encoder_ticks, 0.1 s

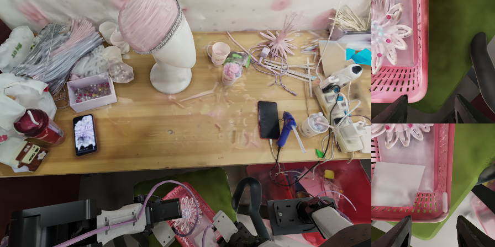R joints 112 114 32 -3 9 73, -62 -167 -96, 13 13 -98, 61 -79 -3, 42. L joints -84 126 54 -14 10 57, 5 76 -104, -16 -8 -98, -61 79 4, 42. Camera 57 0 723, 35 -6 -94, -7 -100 4
3317,3347,2410,2012,2154,2884,42,1093,3481,2658,1888,2158,2702,42

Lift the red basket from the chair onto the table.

3322,3340,2401,1995,2165,2893,43,1084,3469,2655,1898,2149,2699,43
